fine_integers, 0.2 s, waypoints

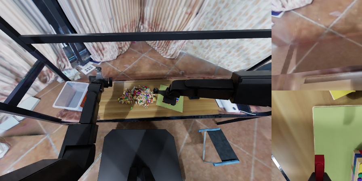R 442 -178 82, -2 1 -100, 94 -34 -2, 6. L 616 265 118, 86 8 -51, 1 -99 -14, 99. Base. Camera 220 24 622, 50 0 -87, 0 -100 -1
44180,-17753,8209,-25574,-17856,127,613,61578,26542,11754,-26266,898,-14807,9923,0,0,0

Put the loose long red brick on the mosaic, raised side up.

48178,-20755,8209,-25791,-17567,85,0,61574,26536,11799,-26267,898,-14805,9916,-7,-6,-3
